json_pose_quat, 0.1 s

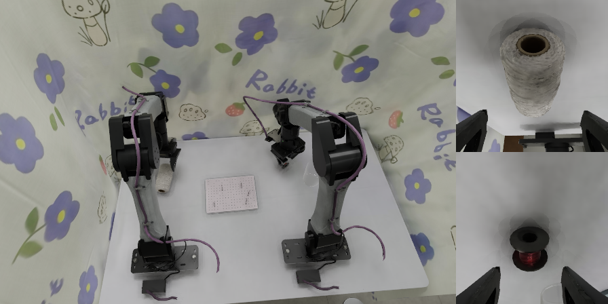R 316 -192 51, -12 -7 -99, 53 -85 0, 46. L 299 252 78, -45 6 -89, -15 -99 1, 74. Camera -149 37 898, 52 -2 -86, -6 -100 -1
{"right": {"position": [0.316, -0.192, 0.051], "rotation": [0.018, 0.960, 0.272, -0.069], "gripper": 0.046}, "left": {"position": [0.299, 0.252, 0.078], "rotation": [0.013, -0.969, 0.075, 0.235], "gripper": 0.074}}

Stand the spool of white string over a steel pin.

{"right": {"position": [0.304, -0.195, 0.061], "rotation": [0.051, 0.943, 0.268, -0.192]}}
